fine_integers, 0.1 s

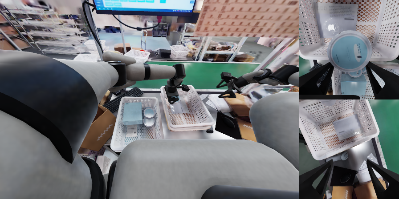R 489 -413 310, 26 40 -88, 94 -31 14, 89. L 486 -96 238, 9 -12 -99, -99 -9 -8, 82. Base. Camera 64 62 672, 69 -1 -73, 0 -100 2
48857,-41310,30969,-23171,-17300,-6918,8900,48578,-9641,23786,22941,-20984,2256,8208,0,0,0

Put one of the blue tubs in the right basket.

48932,-41378,31070,-23167,-17343,-6895,8996,50889,-11547,21216,23045,-21116,2490,7568,-20,28,-5
